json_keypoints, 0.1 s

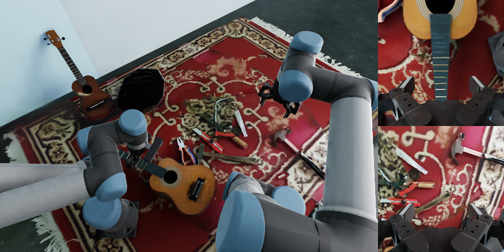R 324 -310 317, -4 -1 -100, -65 -76 3, 85. L 212 215 176, 6 15 -99, -90 44 1, 85. Camera -144 8 968, 53 0 -85, -2 -100 -2
{"right": {"points": [328.6, -309.3, 437.2, 358.3, -270.4, 315.7, 290.0, -350.0, 318.8]}, "left": {"points": [204.6, 197.3, 294.7, 165.2, 238.2, 176.6, 259.3, 191.9, 175.8]}}

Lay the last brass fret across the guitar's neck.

{"left": {"points": [205.2, 197.3, 298.8, 165.9, 237.7, 180.6, 260.1, 191.4, 180.0]}}
